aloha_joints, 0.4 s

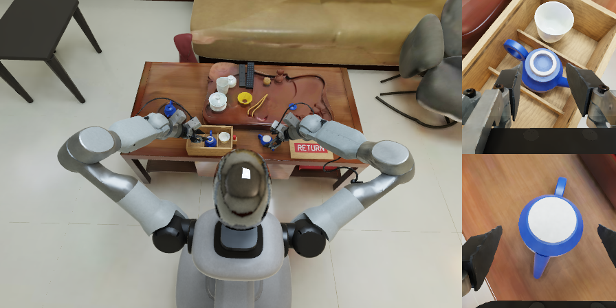R joints -114 -42 65 99 88 -22 -24, 527 -147 48, 26 49 -83, 87 -50 -2, 85. L joints 93 50 -38 -106 -103 3 28, 502 169 101, 32 -56 -76, -85 -53 4, 40. Camera -157 22 1176, 47 1 -88, 4 -100 1
[1.625, 0.875, -0.661, -1.852, -1.797, 0.048, 0.486, 0.44, -1.985, -0.732, 1.128, 1.735, 1.531, -0.379, -0.426, 0.92]

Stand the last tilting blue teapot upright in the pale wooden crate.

[1.621, 0.858, -0.665, -1.854, -1.784, 0.064, 0.488, 0.44, -2.011, -0.748, 1.128, 1.723, 1.539, -0.367, -0.412, 0.92]
